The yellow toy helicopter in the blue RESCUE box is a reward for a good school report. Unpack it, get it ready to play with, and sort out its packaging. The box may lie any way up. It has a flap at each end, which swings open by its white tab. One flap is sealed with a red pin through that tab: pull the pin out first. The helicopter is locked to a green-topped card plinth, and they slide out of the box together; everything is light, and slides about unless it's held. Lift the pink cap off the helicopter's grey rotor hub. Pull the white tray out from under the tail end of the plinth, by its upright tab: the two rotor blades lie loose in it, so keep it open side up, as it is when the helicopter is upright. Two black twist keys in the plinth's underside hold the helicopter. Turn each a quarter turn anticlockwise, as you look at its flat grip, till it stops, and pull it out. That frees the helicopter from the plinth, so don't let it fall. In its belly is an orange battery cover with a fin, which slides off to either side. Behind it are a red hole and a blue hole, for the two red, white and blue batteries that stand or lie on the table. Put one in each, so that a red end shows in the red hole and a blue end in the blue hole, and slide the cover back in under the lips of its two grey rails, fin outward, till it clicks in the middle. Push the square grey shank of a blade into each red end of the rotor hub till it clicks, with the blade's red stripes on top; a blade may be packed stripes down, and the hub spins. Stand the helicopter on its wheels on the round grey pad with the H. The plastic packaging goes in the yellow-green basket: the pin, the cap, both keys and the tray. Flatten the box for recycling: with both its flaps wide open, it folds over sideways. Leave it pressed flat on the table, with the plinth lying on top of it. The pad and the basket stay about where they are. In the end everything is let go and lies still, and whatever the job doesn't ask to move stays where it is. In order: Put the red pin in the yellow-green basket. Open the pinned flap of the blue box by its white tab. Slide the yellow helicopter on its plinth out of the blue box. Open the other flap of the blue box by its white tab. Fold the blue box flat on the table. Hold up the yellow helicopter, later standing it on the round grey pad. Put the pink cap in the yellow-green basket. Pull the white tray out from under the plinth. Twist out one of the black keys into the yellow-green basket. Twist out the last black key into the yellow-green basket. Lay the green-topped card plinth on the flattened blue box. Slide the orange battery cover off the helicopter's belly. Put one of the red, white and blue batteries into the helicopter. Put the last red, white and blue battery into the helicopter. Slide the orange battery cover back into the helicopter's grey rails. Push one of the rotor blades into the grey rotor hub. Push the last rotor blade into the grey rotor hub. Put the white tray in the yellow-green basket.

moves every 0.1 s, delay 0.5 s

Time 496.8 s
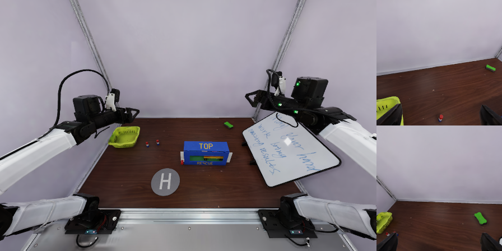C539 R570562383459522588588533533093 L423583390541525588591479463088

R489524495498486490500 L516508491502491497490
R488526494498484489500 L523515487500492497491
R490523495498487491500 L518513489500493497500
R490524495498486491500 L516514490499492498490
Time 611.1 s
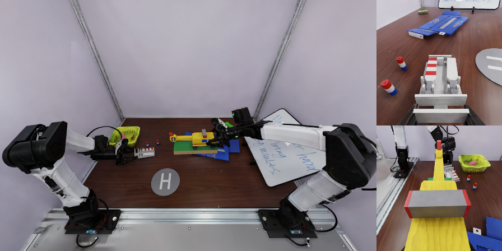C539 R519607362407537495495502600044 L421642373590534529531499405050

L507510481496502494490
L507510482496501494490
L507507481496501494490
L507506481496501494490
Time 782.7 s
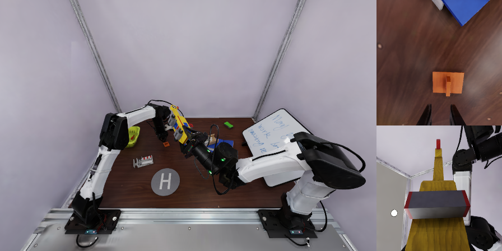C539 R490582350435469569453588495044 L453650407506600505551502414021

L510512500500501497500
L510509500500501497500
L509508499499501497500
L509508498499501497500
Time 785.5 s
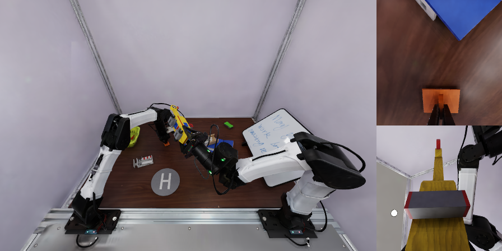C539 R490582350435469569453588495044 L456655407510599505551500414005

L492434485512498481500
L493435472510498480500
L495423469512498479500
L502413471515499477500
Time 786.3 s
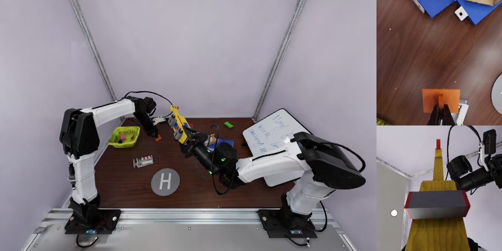C539 R490582350435469569453588495044 L447626392529595512554494416005

L521427461510501481500
L527423460512503481500
L529419461514502481500
L533422462515503481500
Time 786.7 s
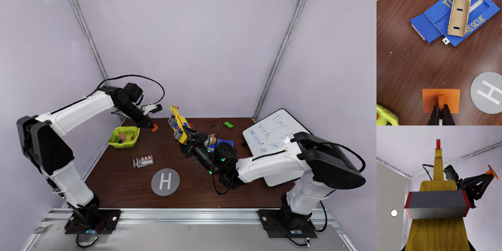C539 R490582350435469569453588495044 L448601384546585526555496416005

L536425464515502481500
L542433469517502481500
L548436475519501481500
L548448485519500481500
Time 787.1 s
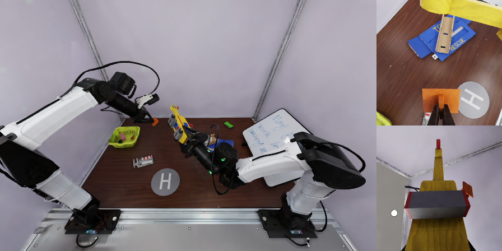C539 R490582350435469569453588495044 L454584374558575532553496415005

L546456493519499482500
L542464501518498482500
L541479505517498484500
L539489506515499486500
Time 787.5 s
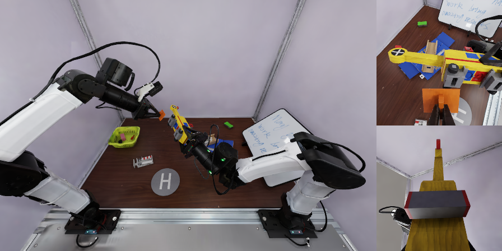C539 R490582350435469569453588495044 L467568361570563533545497411005

L534492508514499487500
L521491509512498488500
L510491509510498488500
L500491508509498490500
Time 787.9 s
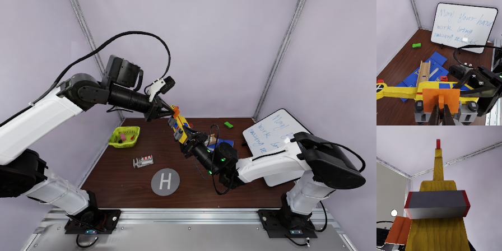C539 R490582350435469569453588495044 L481561354577552536540503409005

L494488505508498490500
L491480504509498489500
L490474504509497489500
L491475505509497490500
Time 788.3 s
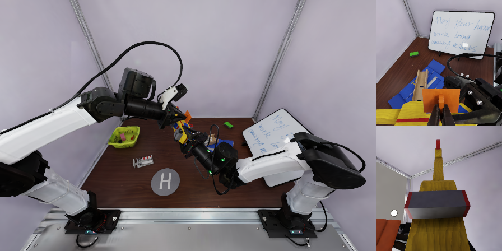C539 R490582350435469569453588495044 L492566354581546537538507408005

L491479504508498491500
L490484505507498492500
L490486505507498492500
L490485505507498493500
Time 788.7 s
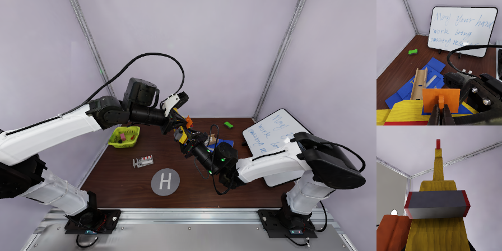C539 R490582350435469569453588495044 L492572354581546537538507408005

L492485504506498494500
L493485504506498494500
L494485504506498495500
L493485504506498495500
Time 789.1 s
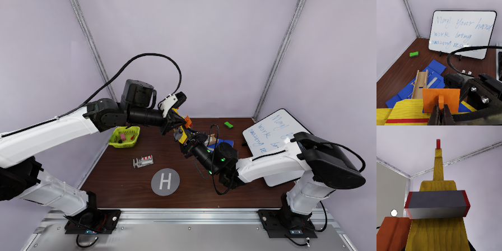C539 R490582350435469569453588495044 L491571354582543538538508408005

L493485504505498495500
L494485504505499495500
L496486504505499495500
L499489503504500497500
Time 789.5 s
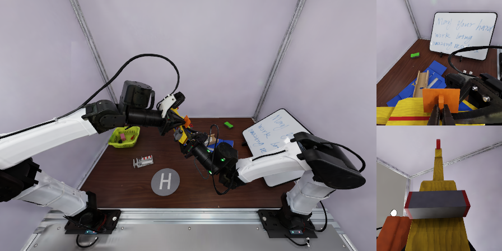C539 R490582350434469569453588495044 L491571354582542538539508408005

L501495501
hold
hold
hold
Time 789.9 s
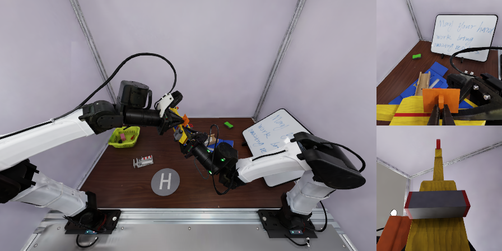C539 R490582350434469569453588495044 L489570354583540540540508409005

hold
L499500500499500499500
L496499500
L493499499
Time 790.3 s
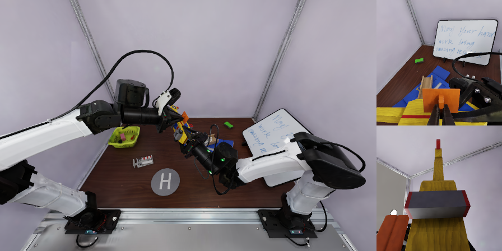C539 R490582350434469569453588495044 L489567355584536541540511409005

L491498499499500498500
L492498497
L495499496
L497503495
L497507495
L497508495
L496507495
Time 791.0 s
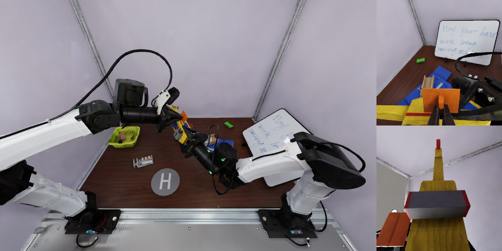C539 R490582350435469569453588495044 L487567356583535542541511410005

L496506495
L496506495
L497504496
L499501496
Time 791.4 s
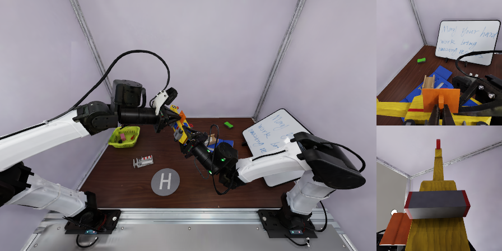C539 R490582350435469569453588495044 L486568355583535543542511410005

L499500496
L499500496
L499501496
L500501496
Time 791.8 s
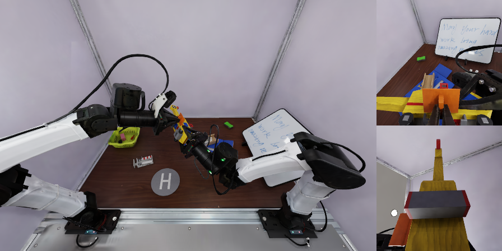C539 R490582350435469569453588495044 L485570355583535543542511410005

L500501497
hold
hold
hold
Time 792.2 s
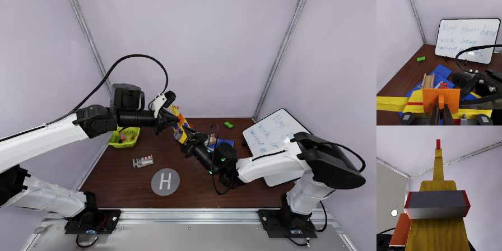C539 R490582350435469569453588495044 L485570355584535543542511410005

hold
hold
L500500500
L501499500
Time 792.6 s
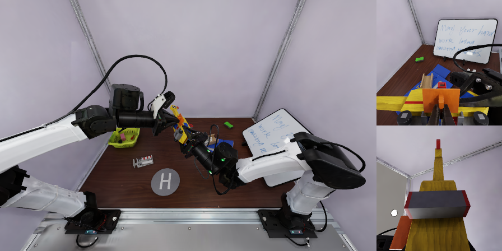C539 R490582350435469569453588495044 L485570354584534541540510409005

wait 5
L499501501
L499502501
L498504501
L497505500
L497507500
L497506499
L497503500
L498502500
hold
hold
hold
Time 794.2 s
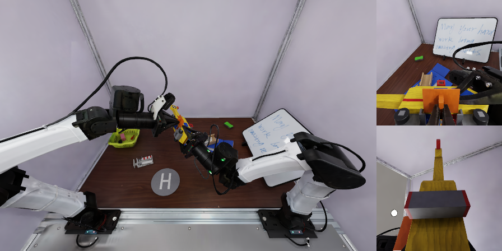C539 R490582350435469569453588495044 L485571354584535541540509409005

hold
hold
hold
hold
hold
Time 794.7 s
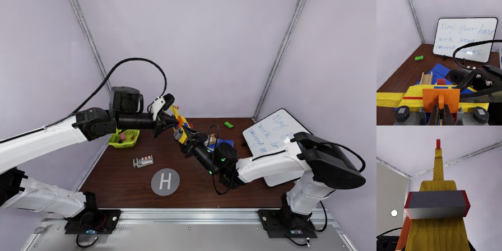C539 R490582350435469569453588495044 L484572354584535541540509409005

L498505500
L495509499
L494513499
L494511499
L497507499
L497505500
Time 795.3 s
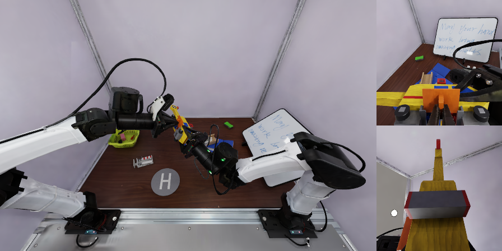C539 R490582350435469569453588495044 L484572354584535541540509409005

L496508500
L496508500
L496509500
L496509500
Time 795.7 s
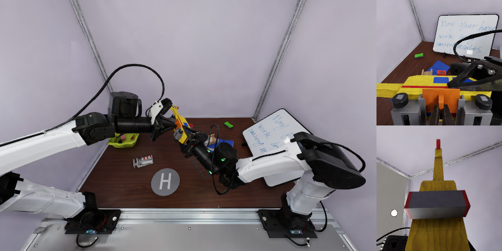C539 R490582350435469569453588495044 L482575354584535541541509409005

L495511500
L495512500
L495512500499499503500
R502499502 L496511501499499504500
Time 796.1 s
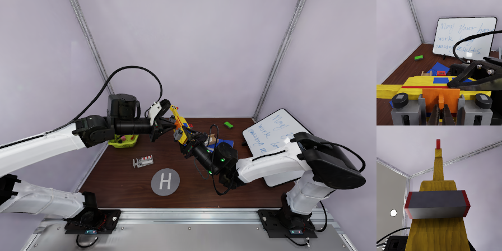C539 R490582350434469569453588494044 L482576353585532541540509409005

R502499502 L496511501499499504500
R502499502 L496511501499499504500
R501499501 L496511501499499504500
R501499501 L496510501499499504500
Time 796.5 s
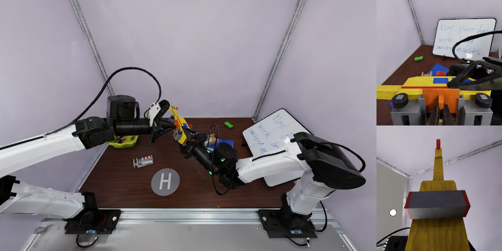C539 R490582350434470568454588494044 L481576353586531541540509409005

R501499501 L497509501499499504500
L498506501499500503500
L499504501
L500502500
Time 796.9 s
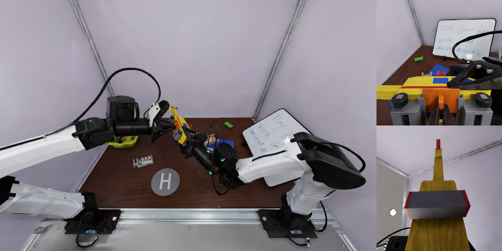C539 R490582350434470568454588494044 L481577353586530541540509409005

hold
hold
L501500501500500500515
L501500501500500500515
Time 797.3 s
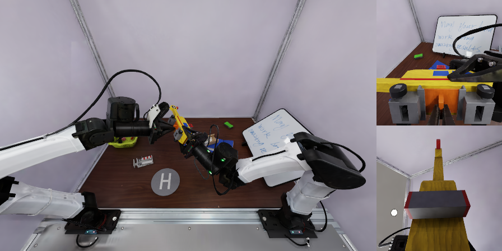C539 R490582350434469569453588495044 L480578353585533541540509409005

L501499500500500500511
R498504500 L502497500
R497505499 L502496500
R497505499 L502496500
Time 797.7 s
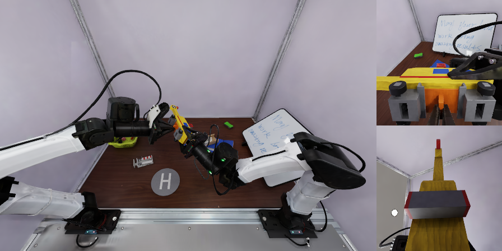C539 R490582350435468569452588495044 L480579353585534540540509409007

R497505499 L493491495
R497505499 L483486491
R497504499 L472490489500499502500
R497504499 L465494487499500505500
